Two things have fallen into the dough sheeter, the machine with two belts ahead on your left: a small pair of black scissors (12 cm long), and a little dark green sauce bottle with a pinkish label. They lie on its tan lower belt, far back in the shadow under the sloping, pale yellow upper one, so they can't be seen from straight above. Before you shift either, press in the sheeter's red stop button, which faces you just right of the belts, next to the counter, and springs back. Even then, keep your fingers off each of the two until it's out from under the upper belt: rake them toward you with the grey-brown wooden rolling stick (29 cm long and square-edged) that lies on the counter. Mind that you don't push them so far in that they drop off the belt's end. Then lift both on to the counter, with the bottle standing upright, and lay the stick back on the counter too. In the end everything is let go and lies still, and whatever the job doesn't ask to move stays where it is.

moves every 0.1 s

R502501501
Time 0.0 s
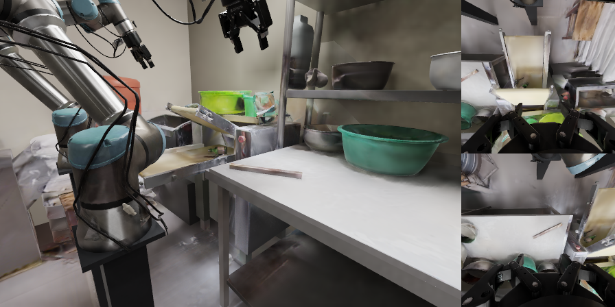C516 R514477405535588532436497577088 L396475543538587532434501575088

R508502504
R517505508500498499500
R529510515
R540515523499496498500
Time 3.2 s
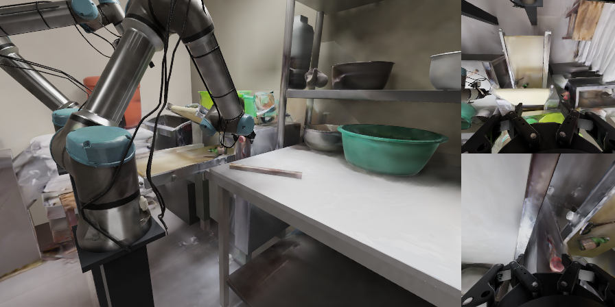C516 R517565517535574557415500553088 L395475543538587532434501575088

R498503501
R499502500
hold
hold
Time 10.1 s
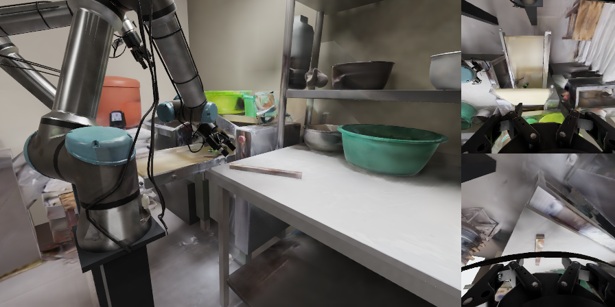C516 R502564459570567474534501594088 L396475543538587532434501575088

R499499492500504495500
R499501496500502498500
R500501498
hold
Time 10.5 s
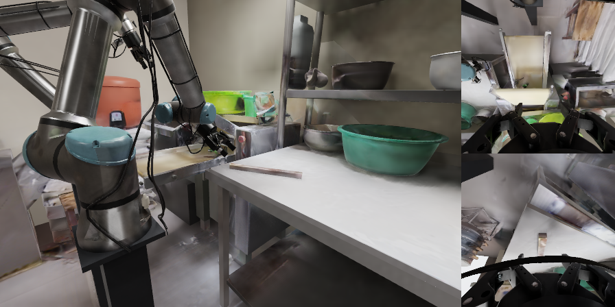C516 R501564458571564473536500593088 L396475543538587532434501575088

hold
hold
hold
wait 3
R503505500500500500485
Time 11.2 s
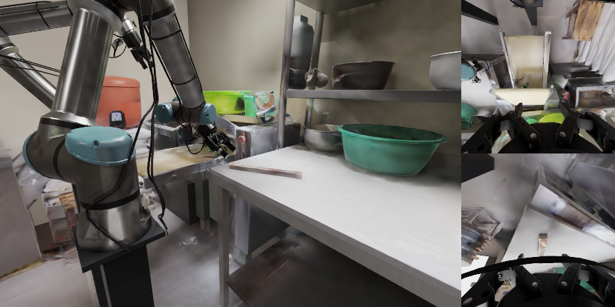C516 R501564458571565472536500593088 L396475543538587532434501575088

R506510500500500500485
R509514499500500500485
R508513499
R509515498500500500479
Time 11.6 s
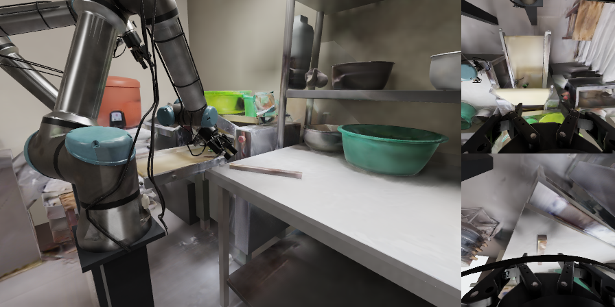C516 R503567458571565472536500593073 L396475543538587532434501575088

R508517497500500500487
R509519497500501499487
R509521497500501499487
R508521497500501499494
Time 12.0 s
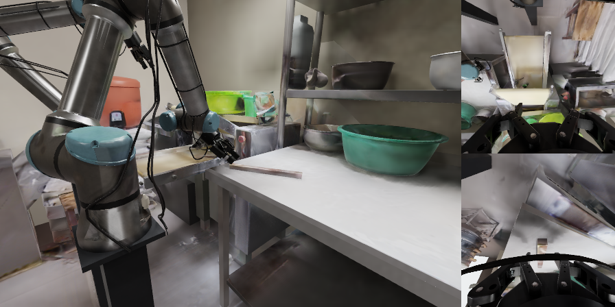C516 R505571457571564472537500593060 L396475543538587532434501575088

R508521497
R507522497
R505520497
R503515498500500500460
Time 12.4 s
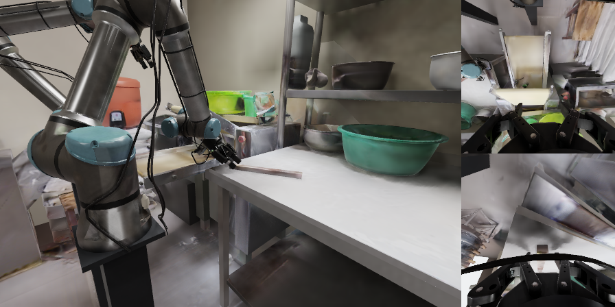C516 R507576457571564472537500593060 L396475543538587532434501575088

R502509498500500500460
R501505499500500500460
R500502499
R500501499500500500460
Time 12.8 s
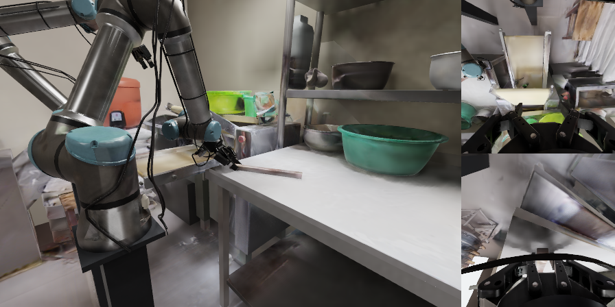C516 R507578457571564472537500593031 L396475543538587532434501575088

R500501499500500500463
R499501499500500500475
R499501499500500500475
R499501499500500500475
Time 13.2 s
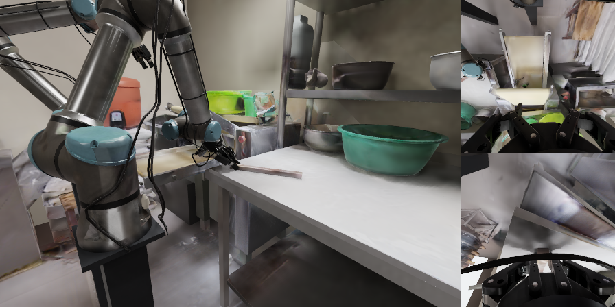C516 R507578457571564472537500593026 L396475543538587532434501575088

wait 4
R499495500
R499489500
R499483500
R500477500
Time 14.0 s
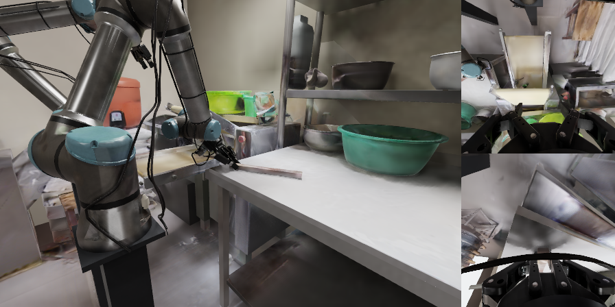C516 R507576456571564471537500593026 L396475543538587532434501575088

R500474501
R501473501
R501473501
R501475501
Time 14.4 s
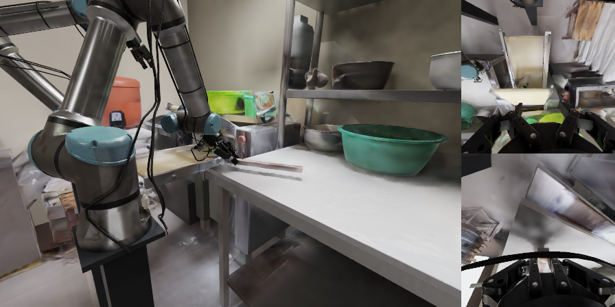C516 R507571456571564471537500593026 L396475543538587532434501575088

R501475501
R501474501
R501477501
R501482502
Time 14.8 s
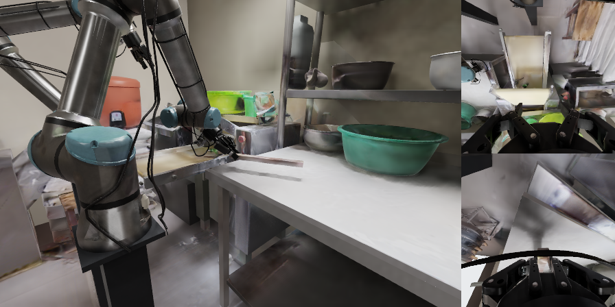C516 R507566456571564471537500593026 L396475543538587532434501575088

R500488502
R500492502
R500495501
R500496501
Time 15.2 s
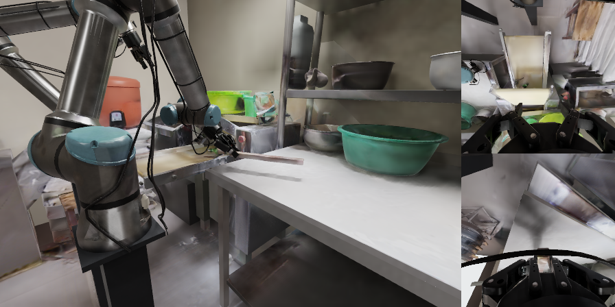C516 R507564456571564471537500593026 L396475543538587532434501575088

R500496501
R500497501
R500498501
R501498501
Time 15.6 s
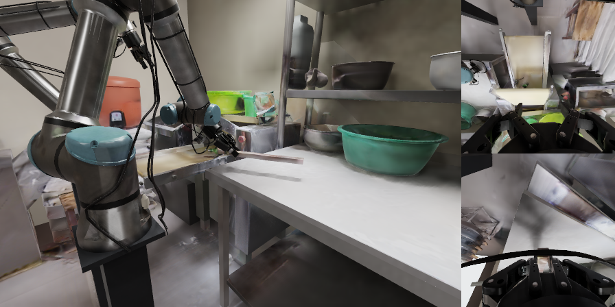C516 R507563456571564472537500593026 L396475543538587532434501575088

hold
hold
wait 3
R498502501500498501490
R492503505500495502490
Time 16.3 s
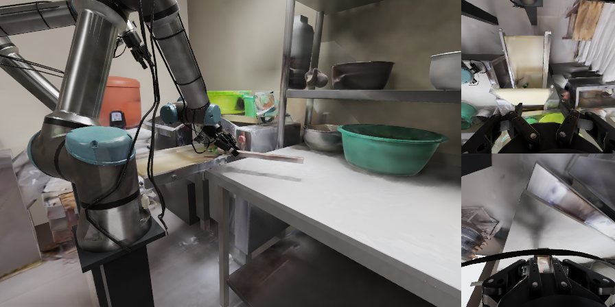C516 R507563457571564472537500593026 L396475543538587532434501575088

R483505511500489505490
R471507517500483507490
R459507525500475509490
R448506531501468510490
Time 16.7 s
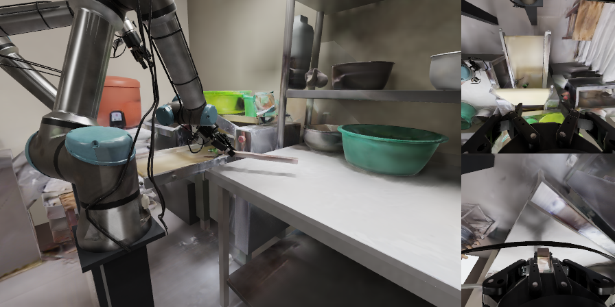C516 R502564460571568481525501597026 L396475543538587532434501575088

R438504536501461510490
R430500538501456509490
R423496539501452507490
R419491538501449504490
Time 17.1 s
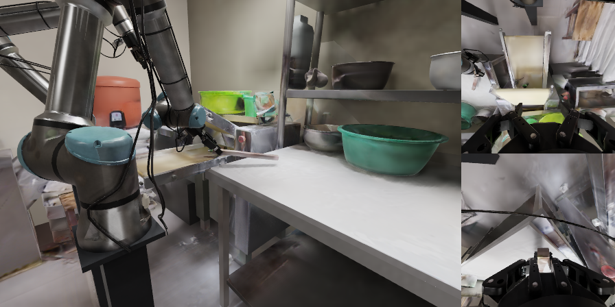C516 R486564469568573506490501599026 L396475543538587532434501575088

R417487535502448501490
R417483531503449499490
R421481526503452497490
R429480520503458495490
